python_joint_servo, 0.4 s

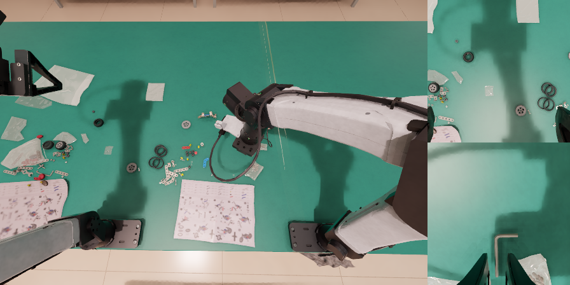R joints 39 108 70 -50 0 -22, 263 -97 31, 3 2 -100, 87 -49 2, 16. L joints 12 77 99 -85 6 12, 271 349 314, 46 -1 -89, -2 -100 0, 98. Camera 52 -3 556, 39 2 -92, 2 -100 -1
right.servo_j([0.681, 1.880, 1.215, -0.875, 0.001, -0.376])
right.gripper.move(0.016)
left.servo_j([0.212, 1.341, 1.720, -1.482, 0.105, 0.204])
left.gripper.move(0.098)

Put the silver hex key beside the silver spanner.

right.servo_j([0.672, 1.912, 1.195, -0.865, 0.000, -0.373])
right.gripper.move(0.017)
